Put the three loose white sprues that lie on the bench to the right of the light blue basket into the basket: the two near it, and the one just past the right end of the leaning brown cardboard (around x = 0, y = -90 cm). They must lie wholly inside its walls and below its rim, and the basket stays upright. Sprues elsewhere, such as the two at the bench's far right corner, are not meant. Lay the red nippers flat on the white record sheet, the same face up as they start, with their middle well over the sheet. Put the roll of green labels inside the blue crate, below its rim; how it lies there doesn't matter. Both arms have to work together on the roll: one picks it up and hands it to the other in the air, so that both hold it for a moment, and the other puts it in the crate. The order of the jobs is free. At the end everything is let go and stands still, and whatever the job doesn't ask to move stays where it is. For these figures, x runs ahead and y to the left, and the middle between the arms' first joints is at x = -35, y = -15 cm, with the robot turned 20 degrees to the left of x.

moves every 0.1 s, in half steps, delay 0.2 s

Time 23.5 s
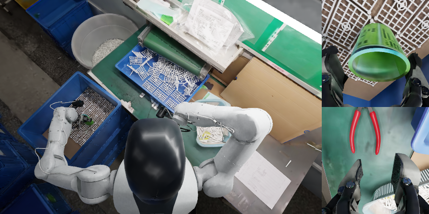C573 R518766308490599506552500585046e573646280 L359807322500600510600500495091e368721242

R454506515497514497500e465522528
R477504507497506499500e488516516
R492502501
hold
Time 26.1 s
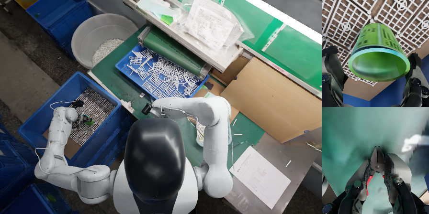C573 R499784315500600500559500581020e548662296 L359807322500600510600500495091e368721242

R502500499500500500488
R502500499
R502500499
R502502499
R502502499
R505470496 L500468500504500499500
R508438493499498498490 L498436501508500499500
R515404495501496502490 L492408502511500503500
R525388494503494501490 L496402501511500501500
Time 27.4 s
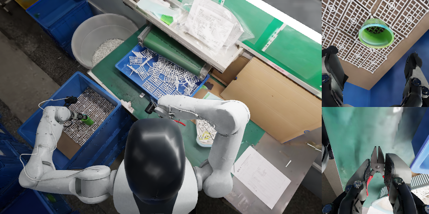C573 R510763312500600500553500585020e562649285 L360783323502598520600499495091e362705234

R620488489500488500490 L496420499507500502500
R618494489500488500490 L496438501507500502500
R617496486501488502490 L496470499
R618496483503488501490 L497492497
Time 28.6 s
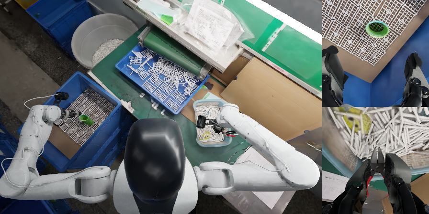C573 R582760297500600499522501598020e613657239 L359763323501596528600500495091e361684229

R602496446504490501490
R597498437504490501490
R586500428504490501490e440444437
R590500412499488498490e441452439
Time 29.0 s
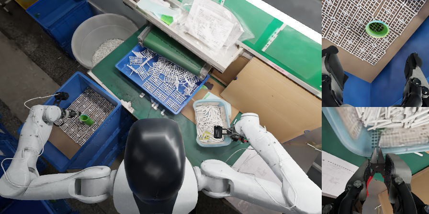C573 R602760286499600499510501599020e613660218 L359763323501596527600500495091e361684229

R583504398497488499490
R575506394499488498490
R557508396502490499490e432454465
R549510392502490499490e426432499
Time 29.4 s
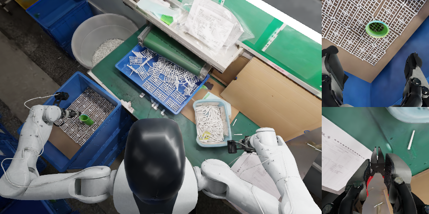C573 R618761269500600499499501600020e603653206 L359763323501596527600500495091e361684229

R550514375495488497490
R547516378497490499490
R543524385499490498490
R544534387499490498490e494494502
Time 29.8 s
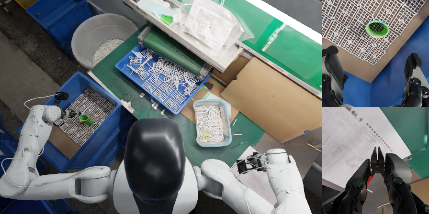C573 R627764247499600500488500599020e592646201 L359763323501596527600500495091e361684229

R531558421500492500490e527510512
R522576445496496499490
R506570479
R503554497
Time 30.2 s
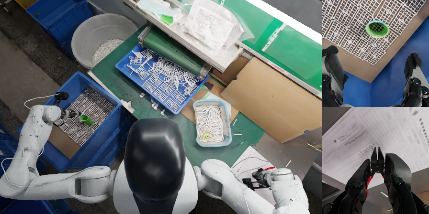C573 R634773228500600500480500598020e592646201 L359763323501596527600500495091e361684229

R505528503
R505508503
R508498504
R508498504
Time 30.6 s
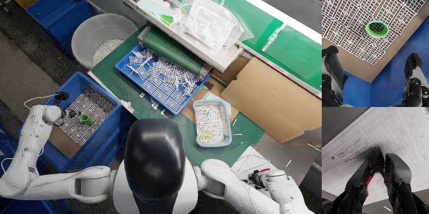C573 R634783226499600499480501598020e599652202 L359763323501596527600500495091e361684229

R508498504
R508498504
R505498503
hold
hold
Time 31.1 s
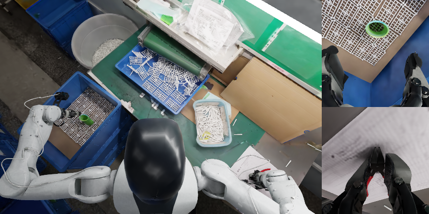C573 R634783226499600499480501598020e599652202 L359763323501596527600500495091e361684229

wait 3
R500500500502498499518
R500500500502498499518
R507474502500496500514
R514446506501494502500
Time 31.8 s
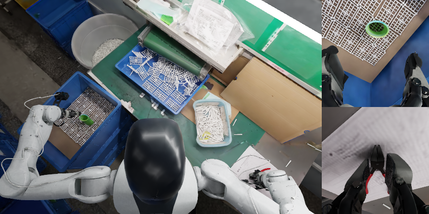C573 R635782227500600500479500598029e599651201 L359763323501596527600500495091e361684229

R554432518500484500500
R584434528499476498500
R608454537499472496494e535502552
R616476541499470498494e555520560
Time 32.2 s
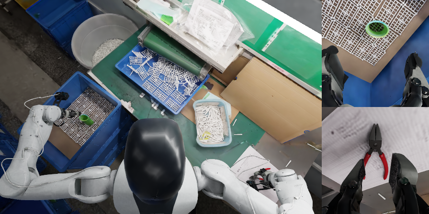C573 R641772229499600501471499596037e597649203 L359763323501596527600500495091e361684229

R617492538497470499492
R620498539497470499495
R618504542499470498493
R619506544499472498495
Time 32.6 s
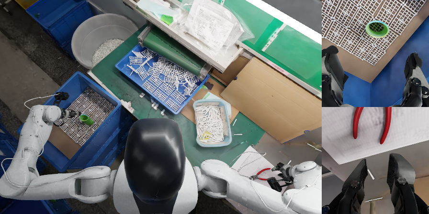C573 R664767238499600500452499588030e607654213 L359763323501596527600500495091e361684229

R606510537499474498494e556574562
R595514533499478498500e547578561
R566522517496484499500
R544528513498490501500
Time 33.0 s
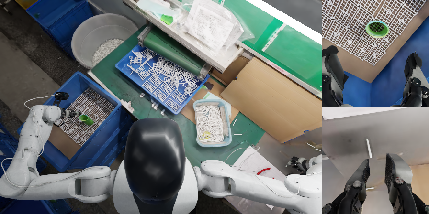C573 R686768247500600501435499576022e618667223 L359763323501596527600500495091e361684229

R518520505
R506508500
hold
hold
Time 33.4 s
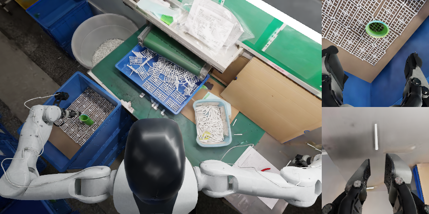C573 R694772249500600500431500572021e623678228 L359763323501596527600500495091e361684229

hold
hold
hold
hold
hold
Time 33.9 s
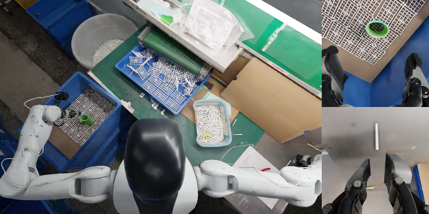C573 R694772249500600500431500572021e623678228 L359763323501596527600500495091e361684229

R494518494
R490534489
R491528490
R494524496
R497524499
R497526499
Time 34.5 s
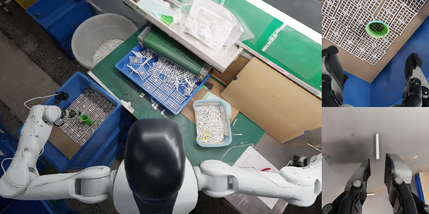C573 R693777247500600500430500572021e623679228 L359763323501596527600500495091e361684229

R497520499
R500516500
R500512500
R500512500
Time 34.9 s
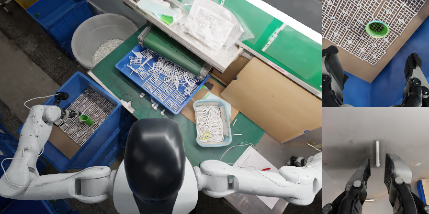C573 R692781247499600499430500572021e624681229 L359763323501596527600500495091e361684229

R500510500
R501510502
R501510502
R501506502502500499484
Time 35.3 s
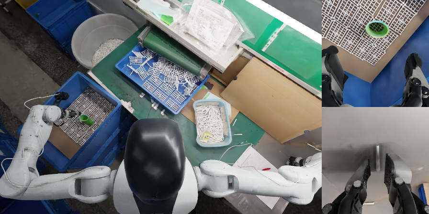C573 R692783247499600499430500572021e624682229 L359763323501596527600500495091e361684229

R501502502502500499484
R501500502500500500492
hold
hold
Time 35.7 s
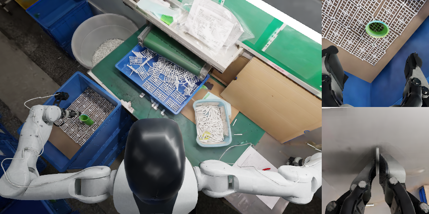C573 R692785247499600500430500572004e624682229 L359763323501596527600500495091e361684229

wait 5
R494472502
R491444505
R481408512
R468390517502498499500
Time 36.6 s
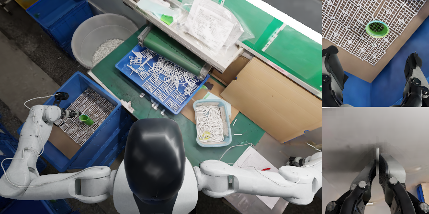C573 R691781247499600499430500572004e623679228 L359763323501596527600500495091e361684229

R438406535
R411434550499496498500e446400503
R389464561498494501500e446410515
R387474555
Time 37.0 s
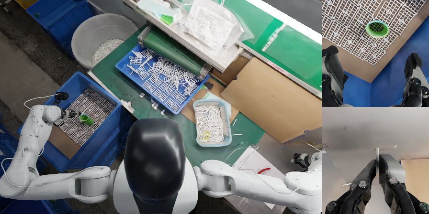C573 R683763253500600501430500572004e617664224 L359763323501596527600500495091e361684229

R385484560499496503500
R384488563501494502500
R384494563e455450523
R384496563e455454531
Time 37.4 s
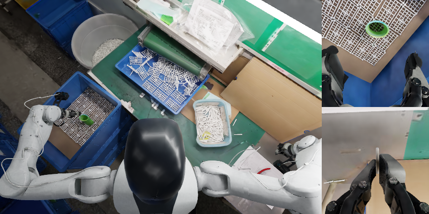C573 R661758265500600500429500570004e607649226 L359763323501596527600500495091e361684229

R386500556498494501500
R384500558498494501500
R385502560
R384504563500494500500e476480537
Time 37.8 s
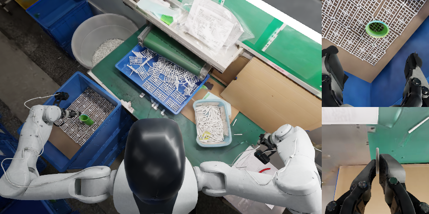C573 R638757278500600500428500569004e599642230 L359763323501596527600500495091e361684229

R384510563500494500500e479484545
R386512558498494501500
R388516557498494501500
R392520556498494501500
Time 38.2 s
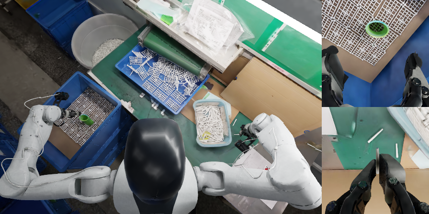C573 R615758291500600501427500568004e596639236 L359763323501596527600500495091e361684229

R398532549499494503500
R406540547e501516575
R432564530e503526583
R457584516
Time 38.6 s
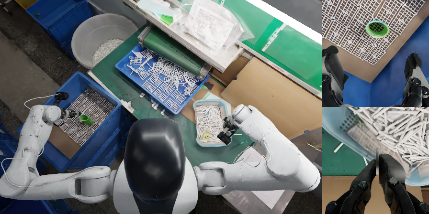C573 R594762303500600501426499567004e597642246 L359763323501596527600500495091e361684229

R476576504496498501500
R483558499
R492530501
R495512497
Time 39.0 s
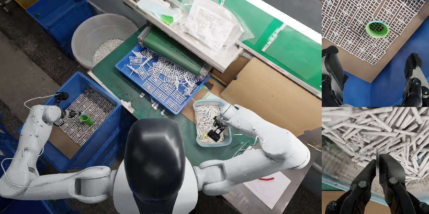C573 R586775307500600501424500566004e599648259 L359763323501596527600500495091e361684229

hold
hold
hold
R500502500500500500513
R500502500500500500513
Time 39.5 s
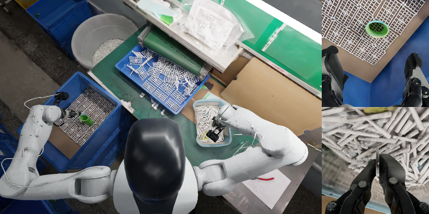C573 R586778307500600500424500565004e600650262 L359763323501596527600500495091e361684229

R506474500500498500509
R513448502
R532418509
R547404510500500500500
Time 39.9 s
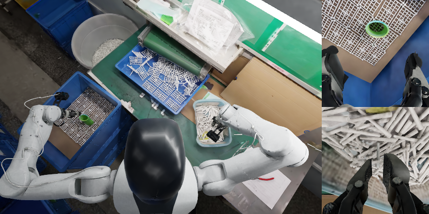C573 R586775306499600499424500565016e599648260 L359763323501596527600500495091e361684229

R580426521500498500500
R605454525500498500500
R616492522498500501500
R616516522496500501500e518528536
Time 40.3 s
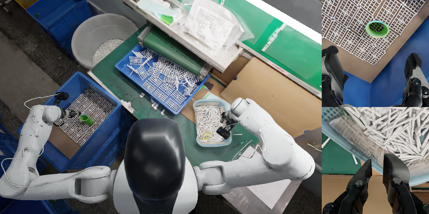C573 R597760309498600498422499563016e596642252 L359763323501596527600500495091e361684229

R587546510e521538546
R563564505496500499500
R534560500
R523548501
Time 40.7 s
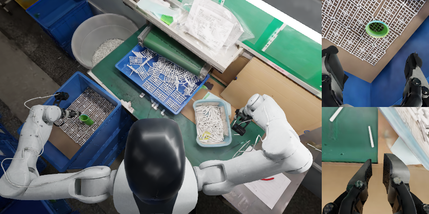C573 R617764313497600497422499562016e600647257 L359763323501596527600500495091e361684229

R509524501
R504508499
hold
hold
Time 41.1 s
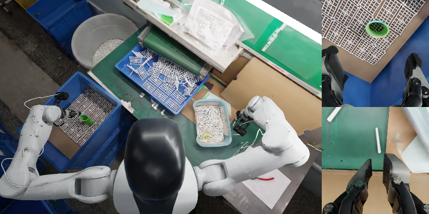C573 R620772313496600496422500562016e603653262 L359763323501596527600500495091e361684229

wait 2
R492518488496500501500
R483532478495500504500
R483526480495500504500
R491524490
R496526495
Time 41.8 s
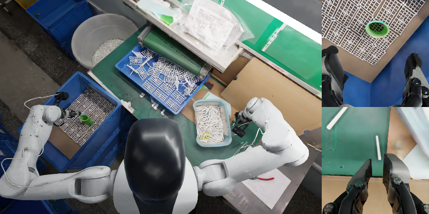C573 R619776311495600494421500562016e604654262 L359763323501596527600500495091e361684229

R496526493497502503500
R496520495
R497516497
R497514499
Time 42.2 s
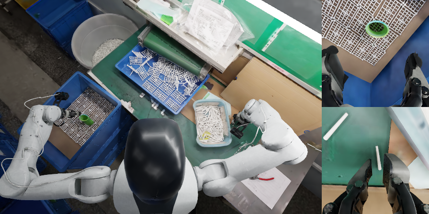C573 R618780310494600492422500562016e605657264 L359763323501596527600500495091e361684229

R497512499
R499512498
R499512498
R499510496
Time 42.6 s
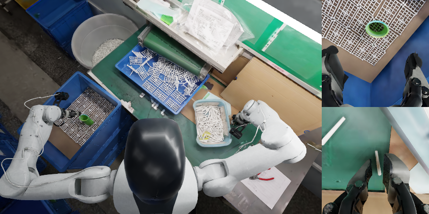C573 R617783309493599492422500562016e606659265 L359763323501596527600500495091e361684229

R499506498
R499504498498500501489
R499502498498500501489
R500500500500500500495
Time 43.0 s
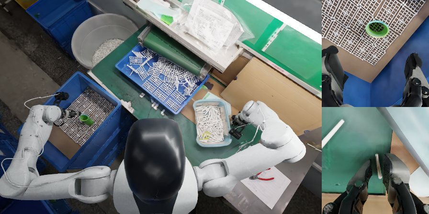C573 R617785309493599492422500562013e606659265 L359763323501596527600500495091e361684229

hold
hold
hold
hold
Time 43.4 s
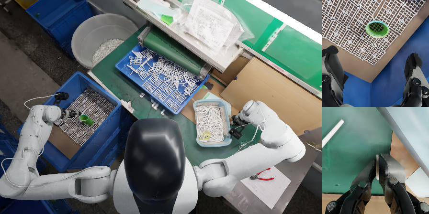C573 R617785309493599492422500562004e606659265 L359763323501596527600500495091e361684229

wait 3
R496472501500502500500
R493444504500506500500
R491416511501508497500
R489406510501508497500
R469400521504514499500
R450400529504520499500
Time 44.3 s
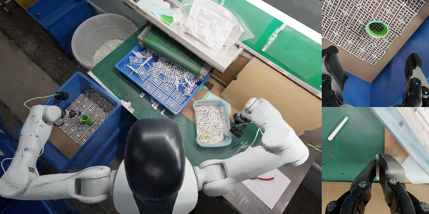C573 R616773309493599491425501566004e603653262 L359763323501596527600500495091e361684229

R413434545505526496500e448458500
R390470556505530496500e451474524
R387522547501528497500
R398554543501526497500
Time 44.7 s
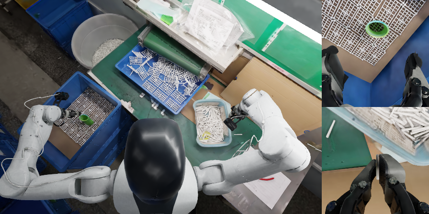C573 R603757316494600496438500579004e595644259 L359763323501596527600500495091e361684229

R430582523497518499500
R457592512497510499500e483540573
R478580505498508501500e487536559
R486562502
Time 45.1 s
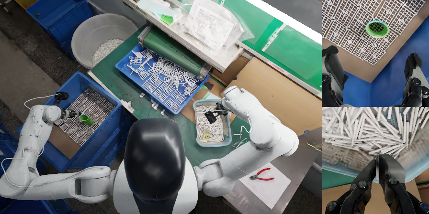C573 R586768324495600498453499588004e591647269 L359763323501596527600500495091e361684229

R492532502
R496512499
hold
hold
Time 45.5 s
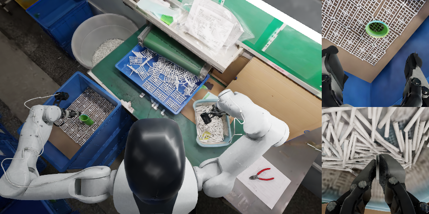C573 R584778325495600498455500589004e589652277 L359763323501596527600500495091e361684229

R499502503500502500513
R499502503500502500513
R503472497500504500509
R510444491
